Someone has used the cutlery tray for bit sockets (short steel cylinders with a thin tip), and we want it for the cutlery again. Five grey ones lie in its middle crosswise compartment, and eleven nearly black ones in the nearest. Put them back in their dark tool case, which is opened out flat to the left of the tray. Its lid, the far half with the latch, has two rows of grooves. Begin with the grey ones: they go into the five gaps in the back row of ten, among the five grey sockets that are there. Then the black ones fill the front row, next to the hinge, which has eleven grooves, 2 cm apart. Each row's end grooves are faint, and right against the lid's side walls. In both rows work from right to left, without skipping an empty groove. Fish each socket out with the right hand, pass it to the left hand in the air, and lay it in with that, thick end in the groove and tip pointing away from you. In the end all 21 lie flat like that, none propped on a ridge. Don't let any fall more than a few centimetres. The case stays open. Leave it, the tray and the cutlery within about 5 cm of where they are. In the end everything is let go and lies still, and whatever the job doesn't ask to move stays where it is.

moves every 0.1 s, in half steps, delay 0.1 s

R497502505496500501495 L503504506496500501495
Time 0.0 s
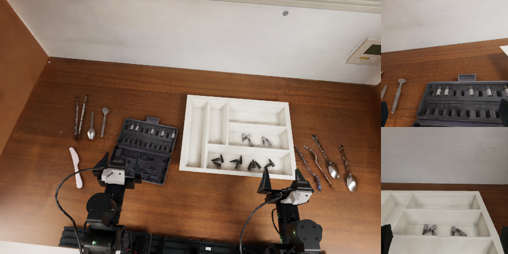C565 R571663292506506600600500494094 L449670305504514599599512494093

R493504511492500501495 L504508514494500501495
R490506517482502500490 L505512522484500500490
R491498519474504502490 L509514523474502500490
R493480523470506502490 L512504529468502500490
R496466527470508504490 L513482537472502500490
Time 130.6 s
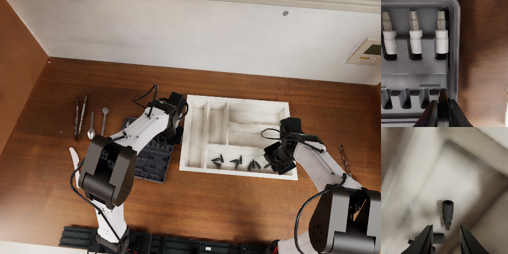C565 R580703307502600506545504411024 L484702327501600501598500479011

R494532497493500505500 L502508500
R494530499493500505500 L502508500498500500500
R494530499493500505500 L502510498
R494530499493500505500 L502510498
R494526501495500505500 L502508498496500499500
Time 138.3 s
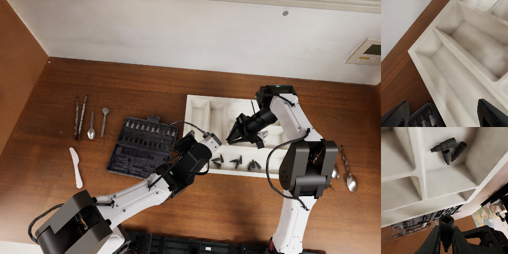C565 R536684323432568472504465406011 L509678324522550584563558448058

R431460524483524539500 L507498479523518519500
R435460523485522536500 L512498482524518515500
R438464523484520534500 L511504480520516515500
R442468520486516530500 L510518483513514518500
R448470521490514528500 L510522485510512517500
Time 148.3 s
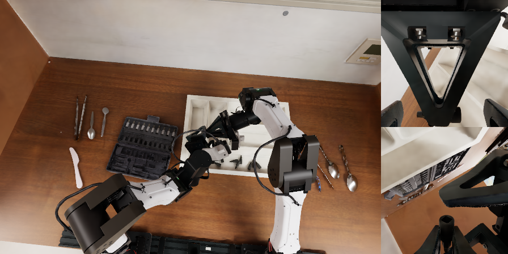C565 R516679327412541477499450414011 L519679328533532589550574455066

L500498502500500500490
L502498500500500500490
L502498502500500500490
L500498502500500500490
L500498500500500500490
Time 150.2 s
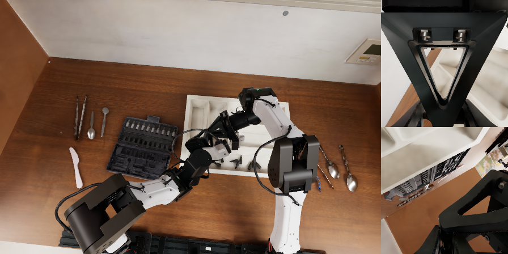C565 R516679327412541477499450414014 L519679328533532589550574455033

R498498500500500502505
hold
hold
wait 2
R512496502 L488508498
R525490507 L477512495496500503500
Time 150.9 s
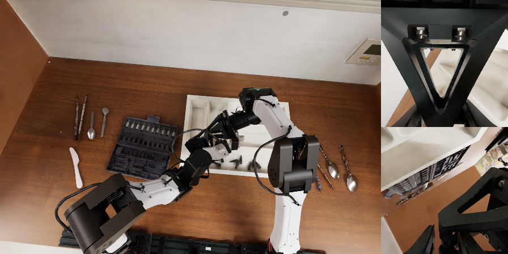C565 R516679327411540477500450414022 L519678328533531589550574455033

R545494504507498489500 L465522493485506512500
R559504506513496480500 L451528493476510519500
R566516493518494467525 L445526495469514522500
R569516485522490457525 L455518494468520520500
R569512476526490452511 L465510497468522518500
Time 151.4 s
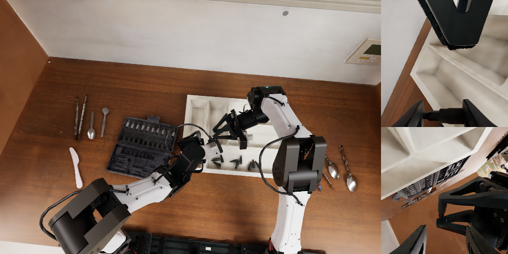C565 R525678327415548478497453412041 L510684327530549582539572443033

R571516472525490448500 L474496502470524518500
R575526472521490447500 L478490505470524516500
R577532469519490445500 L477488507472526516500
R579536471519492445500 L475492505472526516500
R581534471520492443500 L475498505470526518500
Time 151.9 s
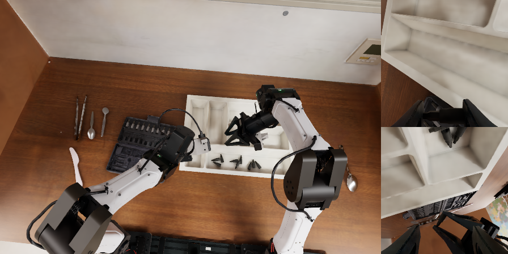C565 R535680322433572484492471405046 L500689327527574562521558421033

R581532471520492443500 L475504505468526518500
R583530471520492443500 L473514506466526521500
R583532471518492443500 L468524502465526523500
R583534471518492443500 L468526502465526523500
R581534471520492443500 L469526506465526521500
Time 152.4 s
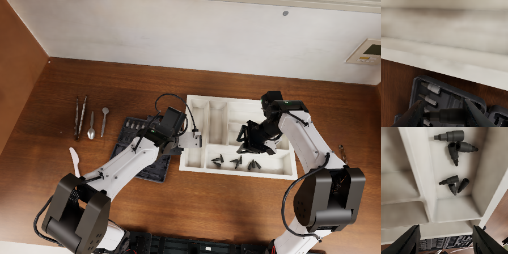C565 R547685317457590494491489401046 L491690327519591537502538407034

R581534469520492443500 L467526507465526521500
R577532469517494445500 L469528506466524521500
R569528474513494450500 L472526504472522518500
R552522481508496458500 L482522502480518513500
R542520484507496465500 L482520502483514510500
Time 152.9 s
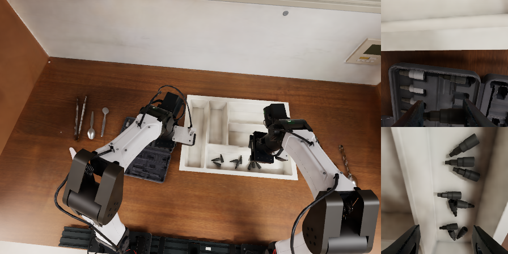C565 R559691312483598507493505400046 L485694328508599514486515402034

R535518487506496471500 L484520502485510510500
R532516486505496475500 L482520500487508508500
R529514488503496477500 L482522498487506508500
R523508491502496482500 L484516498491504507500
R519510493502498486500 L488518498493502505500
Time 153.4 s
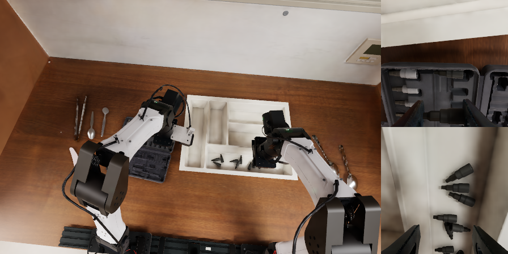C565 R563694310494599510495510401046 L483697329504600507481507402034

R517512494500498488500 L488520498495502505500
R519514491500498488500 L486526498494502503500
R519512493501500490500 L485526494492502503500
R517508494499500490500 L487524492492500503500
R516504496499500490500 L488524489490500503500
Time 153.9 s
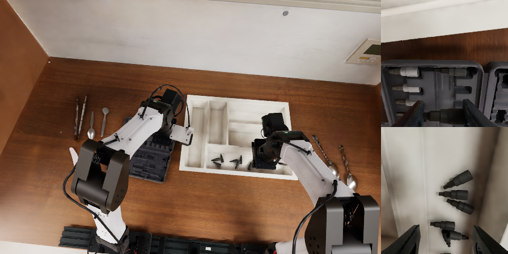C565 R563696310495599511497511401046 L482698329504600507480507402034

R514502496499500490500 L490522489492500503500
R514502496499500490500 L490522489492500503500
R514502496499500490500 L490520489492500503500
R514502496499500492500 L490518489492500503500
R510502497499500494500 L492514489494500503500
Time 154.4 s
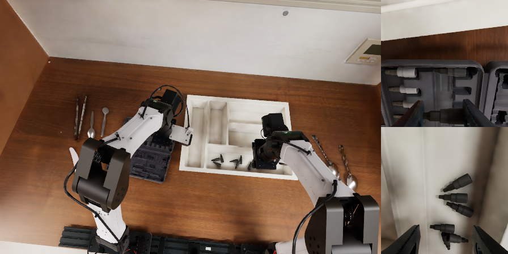C565 R564697310497599511497511401046 L481699329503600505480506402034

R505502495 L497508490
R501502496 L497504492
L499502496
L499502496
hold
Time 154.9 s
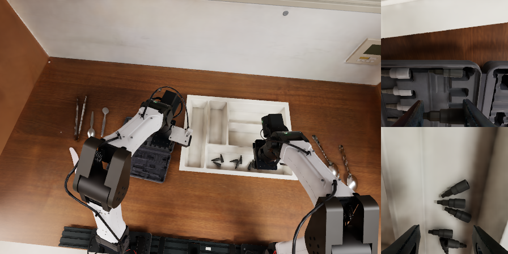C565 R566697309500599510497510401046 L480700329502600504480504402034

R498508500498500500500 L498506498
R498518500496500501500 L496512501498500502500
R500534502492502501500 L496516501
R500548502490502501500 L496518503496500503500
R500552498486502502500 L497514505
R497548496486502502500 L497510506
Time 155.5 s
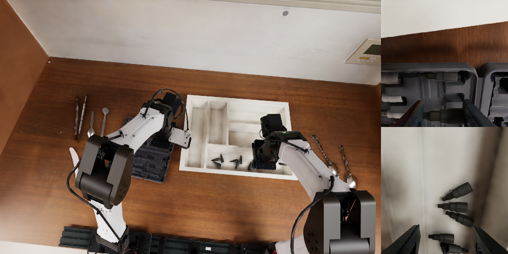C565 R566700310500600509497509400046 L480703327501600500479501402034

R498542498490502501500 L497506508
R498536500492502501500 L499506508502498500500
R498528498492502501500 L499506504
R498530498492502501500 L501508504
R498532500492502501500 L501508506500500500500
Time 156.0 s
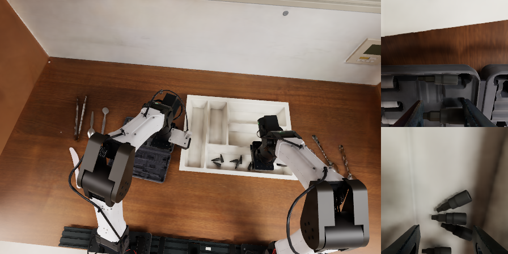C565 R566704309500600505497505400046 L479705327501600500480500402034

R498532500492502501500 L501508506
R498528500494502501500 L501508506
R498524500 L501502508
R498522500 L501500508
R499522496492502501500 L501500508
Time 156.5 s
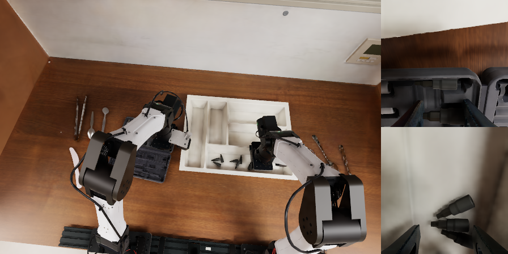C565 R566707310500600504497504400046 L479707327500600498479499402034

R499522496492502501500 L501500508
R498520498494502501500 L501500508
R498516498 L501500508
R498516498 L501500508
R498514500 L501500506
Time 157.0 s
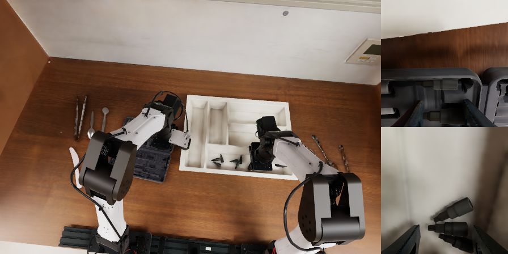C565 R566708309500600502497502400046 L479707327500600499479499402034

R498508502 L501500506
R499502504 L501500506
R499500504 L501500506
R499500504 L501500504
R499500504 L501500504
R499500504 L501500504
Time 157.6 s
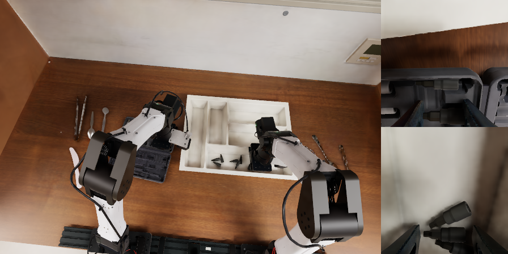C565 R566709309500600501497501400046 L479707327500600499479499402034

R499500504 L501500504
L501500504
L501500504
L501500504
L501500504
L501500506
L501500508504498499500
L501500510
L502500512
L502500512
L501500510
L501500510
L501500510
L499500510
L501500510
L501500510
L501500510
L501500510
L501500510
L501500510
L501500510
L501500510
R500500500500500500495 L502500514506498499500
R500500500500500500495 L502500516506498497500
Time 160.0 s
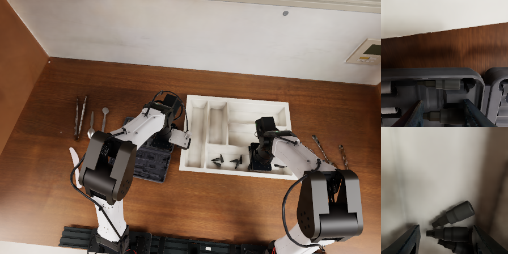C565 R565709309500600501497501400045 L479707328500600499480499402034

R500500498498500500490 L502500516506498499500
R499500496498500500490
R501500496498500500490 L498502500500500500514
R501500492498500500490
R501500492498500500495 L497502496498500502496
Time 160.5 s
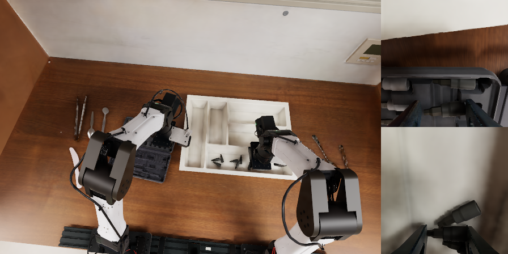C565 R565709310500600502497502400034 L480706331502600504480504402042

R501500494498500500495 L496502488494500503490
R501500494500500500495 L499502490496500503495
R501500494500500500505 L499502494
R501500494 L499502494
R501500494 L499502494
R501500494 L499502494
R501500494 L499502496
R501500494 L499502496
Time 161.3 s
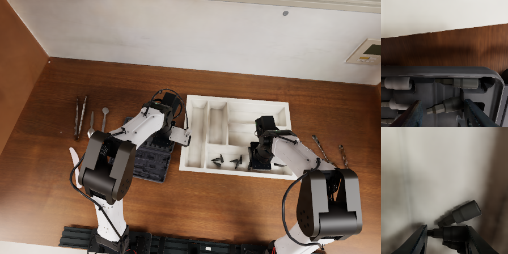C565 R565709310500600502497502400034 L480706331502600504480504402036

R499500494 L499502496
R499500496
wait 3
L498502500
L494502501
L494502501
L492504501
L492504503
L492504501
L492504501
L492504501
L492504501
L492504501
L492504501
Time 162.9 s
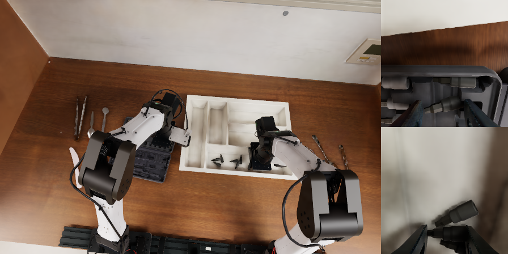C565 R565709310499600502497502400034 L480706331502600503480503402036

L494504501
L496504501
L496502501
L496502499
hold
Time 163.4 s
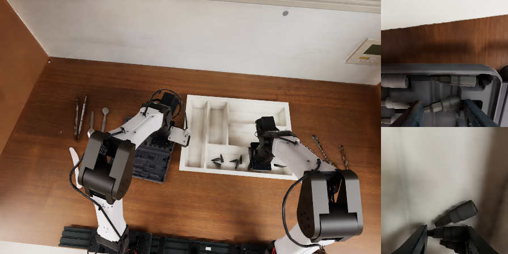C565 R565709310499600502497502400034 L479707331502600503480503402036

hold
L497502496498500502500
L495504495
L495504493496500503500
L494504489
L494504487494500503500
L492504485492500503500
R501500506 L492504483492500503500
R501500506 L491504481490500503500
R501500506 L491504481490500503500
L491504481490500503500
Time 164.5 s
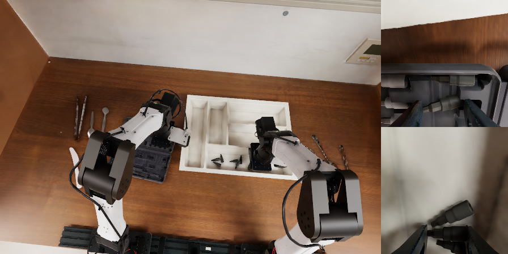C565 R565709309500600501497501400034 L479707330502600502480502402036

L492504485492500503500
L492504485492500503500
L494504485492500503500
L494504485492500503500
L494504487494500503500
L494504487494500503500
L494504485492500503500
L494504485492500503500
L494504487494500503500
L494504487494500503500
L494504485492500503500
L494502485492500503500
L494502487494500503500
L494500487494500503500
L494500487494500503500
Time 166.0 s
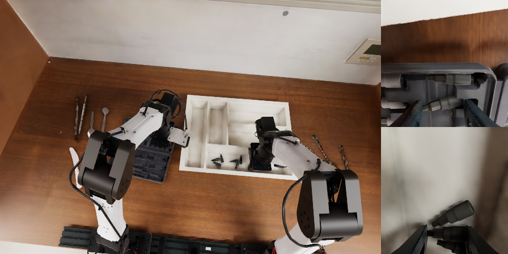C565 R565709309499600501497501400034 L479707330502600501480501402036

L494500489494500503500
L495500491
L497500490
L497500494
L499500494
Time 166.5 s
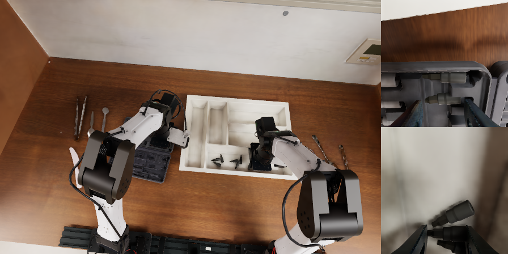C565 R565709309499600501497501400034 L478706329501600500479500402036

L499500494
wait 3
L504500501
hold
hold
R500494502 L503488506504498497500
R501488504504500499500 L505478507508498497500
R499476508508500499500 L508456511509496495500
R499464510512500500500 L510436513511492492500
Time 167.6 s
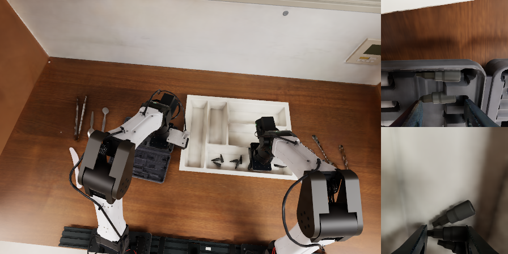C565 R565709309499600501497501400034 L477707328500600498479497402036

R500444512516500500500 L516428516508480485500
R500422512522500501500 L528420525507468477500
R498406512524500501500 L537414531504460469500
R495402507524500501500 L545416536503456465500
R479418511517498510500 L549420536503454465500
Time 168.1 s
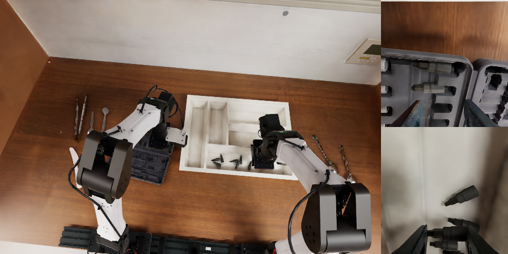C565 R565701311499600510497510401034 L477702325503599489494489401036

R464432515511494519500 L550428529499454466500
R448446519506492527500 L552432525497454466500
R440452518504490532500 L550434526497452466500
R434460517501490534500 L550438524495452466500
R433468513499488534500 L550436524493452465500
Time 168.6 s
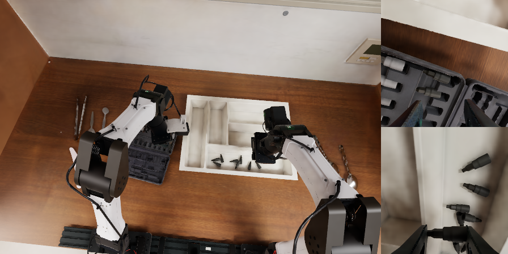C565 R560690315488598515497515401034 L482696325520597484520480404036

R429472512497488537500 L550434524493452465500
R427470510497486537500 L552434523493452465500
R423468511497486539500 L551432521493454467500
R421470511497484539500 L551430521493454467500
R420470509497484539500 L549428522493452465500
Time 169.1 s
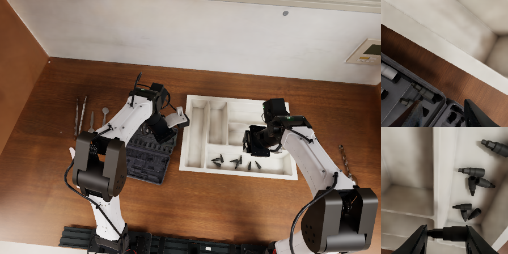C565 R551687319468594512499512401034 L487693324537591481544465417036

R420470509497484539500 L547426520495452464500
R420468507497486539500 L546426514493452465500
R420466507497486539500 L546420510493454467500
R420466507497486539500 L546416512493454465500
R420466507497486539500 L544416510493454465500
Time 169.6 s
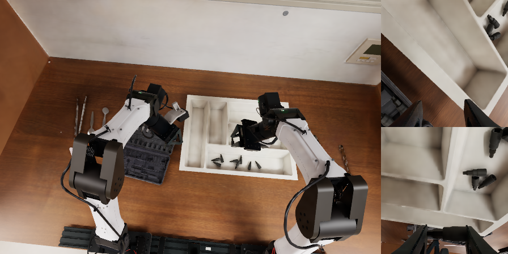C565 R540684323449586508503511401034 L493691325554583485560450438036

R422468505497486539500 L544418508491454465500
R422468503495486539500 L543418506489454465500
R422468503495486539500 L543418506489454467500
R424468502497486539500 L543418504487454467500
R428468502497486537500 L543418502487456465500
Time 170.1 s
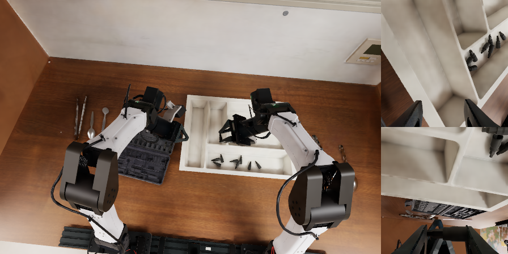C565 R529682326432574502507509401034 L498687327567574497568436463036

R432468503499488534500 L544420498485456466500
R438470502498488531500 L548424494483460466500
R443470500498490527500 L547426492484464468500
R455472498499492520500 L537430493489474475500
R461476495500494516500 L531434494493480479500
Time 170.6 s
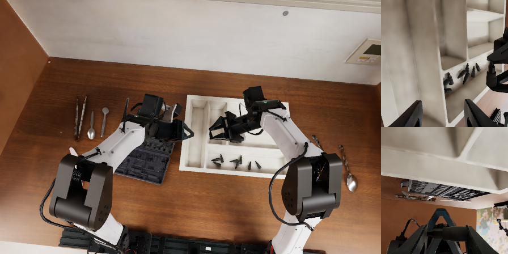C565 R520681328422563497511509401034 L503684327576564510565425490036

R461478497500496514500 L530434498499486480500
R461482495498496512500 L532436498502488482500
R467484492495496511500 L526436498506492485500
R471486492495496509500 L528438500508496487500
R471484494497498508500 L529440504513498488500
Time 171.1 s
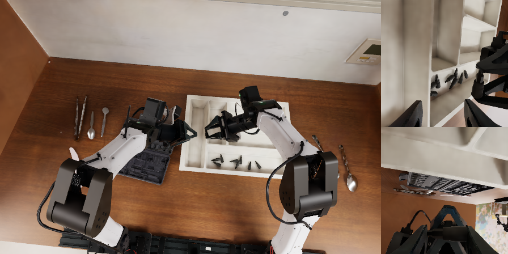C565 R517680328420560497512511401034 L506683326578561514561421504036

R471484494499498508500 L531442504515500490500
R475484491497498508500 L525446503515502492500
R478486487495496507500 L518446502515502492500
R480486487495496507500 L515446504515502492500
R482486486495496507500 L515446504517504492500
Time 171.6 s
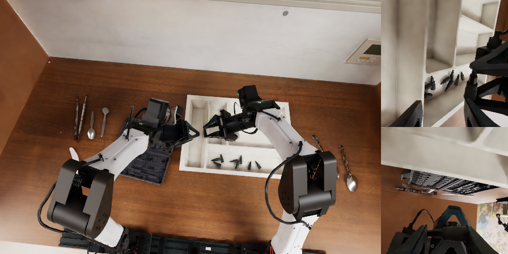C565 R516680329419559498512512401034 L508682326578560515560420507036

R480486487497496506500 L517444504517504492500
R485486490497498506500 L517444504517504492500
R491488493 L513450504515504492500
R497492496 L509462505511502494500
R500494498 L506478503505502495500
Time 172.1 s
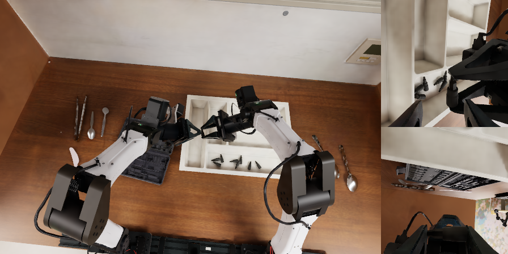C565 R513679328418557495513511401034 L509678327580558517558419502036

R500494500 L506488503
R500496500 L505490503
R500496500 L505490503
L503492504
R500496500 L503492504
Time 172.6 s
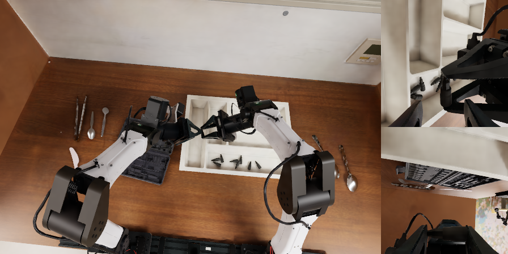C565 R513679328417556495512510401034 L510676327581557517557418501036

L501494504
L500496502
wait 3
L504506501498502500500
L510510501
L514516502494504501500
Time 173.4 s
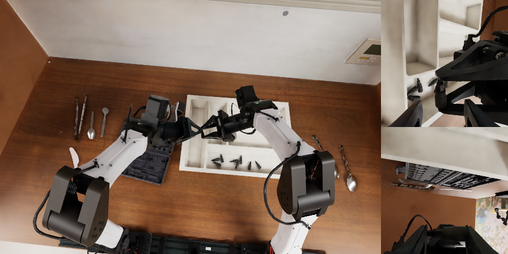C565 R513679328417556495512510401034 L510675327581556517557418499036

L514524500492504501500
L510530503490502501500
L510538499490502503500
L512538500490502503500
L512534500492500503500
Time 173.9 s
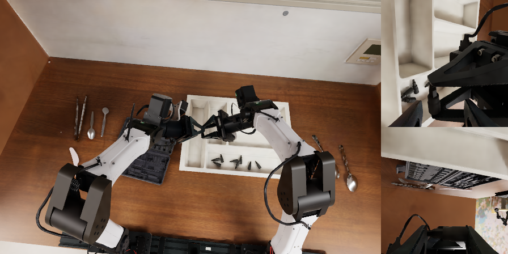C565 R513678328417556496512510401034 L513675327582555516556417498036

L510532503492500503500
L506532501492500503500
L505534503493498505500
L502532502495498505500
L502532502495498505500
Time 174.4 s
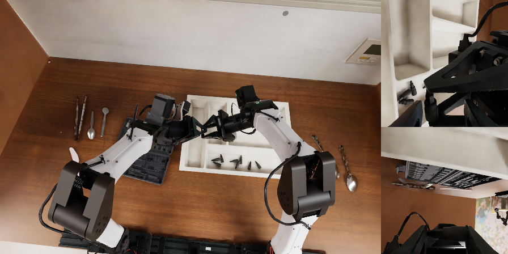C565 R513678328417556496512510401034 L515675328583554515555417498036

L500532502493498505500
L500532502493498505500
L500532502493500505500
L498532502495500505500
L498526500495500505500
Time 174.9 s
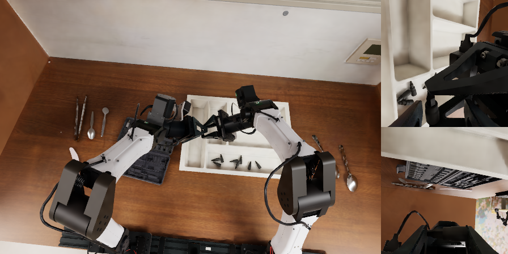C565 R513678328417556496512511401034 L515677328582555514556417500036

L498514500
L498508500
L498506500
hold
hold
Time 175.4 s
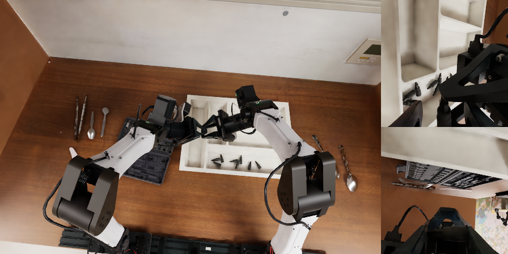C565 R513678328417556496512511401034 L515679328582556514557418501036

hold
hold
L500500500500500500495
L500500500500500500495
L500500500500500500490
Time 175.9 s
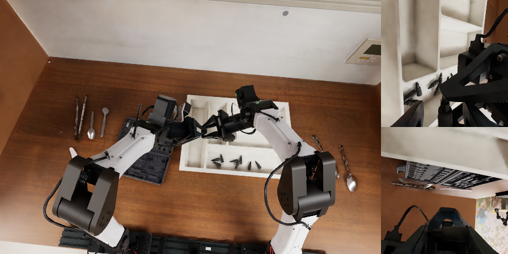C565 R513678328417556496512511401034 L515679328581557514557418501033

L500500500500498500490
L500500500500498500490
L500500500500500500490
L500500498500500498490
L500498498500500498492
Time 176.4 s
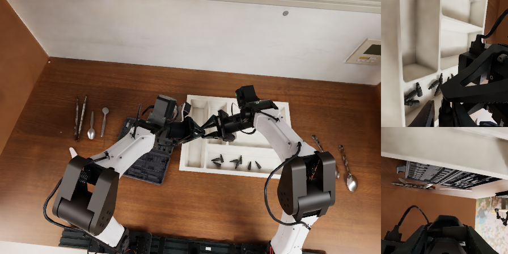C565 R513678328418556496512511401034 L515679328581557514557418501014

L500500498500500500494
L500500498500500500495
L500500498500500500495
L500500498500500500495
L500500498500500500505
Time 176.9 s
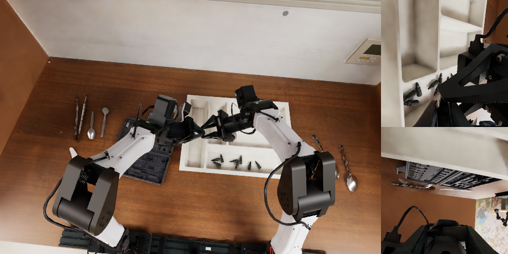C565 R513678328418557496513511401034 L515679328581556514557418501011

hold
hold
hold
R500500500500500500514
R502500500500500500511
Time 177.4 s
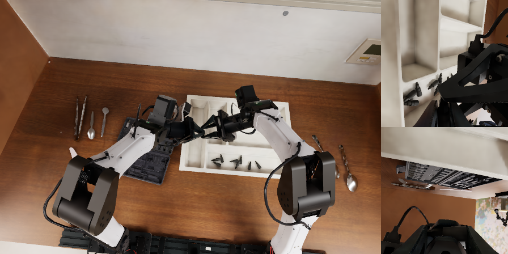C565 R513678328418557496513511401036 L515679328581556514557418501011

R500500500500500500505
hold
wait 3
R512492500 L492506499
R524484501 L486510498
R540484499509492493500 L474512500501500506500
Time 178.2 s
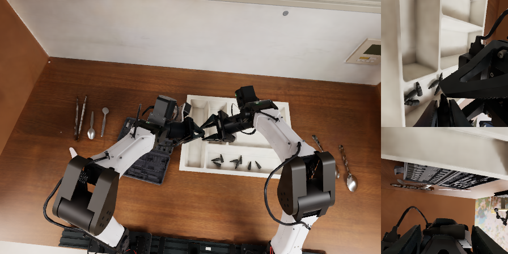C565 R513679327418557494513508401044 L515680327581557513557418501011

R553484501518486487500 L464512503502502514500
R561496502529478478495 L453514508503504524500
R563508500536470471495 L448508519508508529500
R564516497540466466490 L450498533516510530500
R568522495539464462490 L451500537518512532500
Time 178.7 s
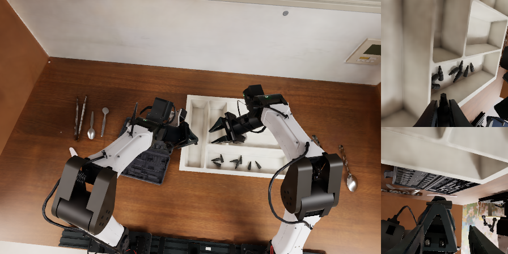C565 R522677323424564488524510403038 L508684324573568507568426504011

R570522495539464460490 L446512532515512536500
R572518492539464460493 L444518530513512539500
R573516490537464461500 L442520532511512539500
R574522484533464459500 L440520532511512539500
R575532476528464456500 L440520532511512539500
